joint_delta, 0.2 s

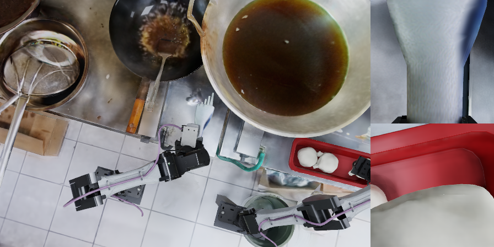R joints -53 128 121 -74 -8 -41, 302 -624 141, 21 -4 -98, -20 -98 0, 74. L joints -58 80 56 -33 -25 -61, 242 2 167, 62 -20 -76, 7 -95 31, 27. Camera 140 18 1384, 12 3 -99, 26 -96 0

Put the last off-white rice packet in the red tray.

R501502497508493501498 L469586487542419500490
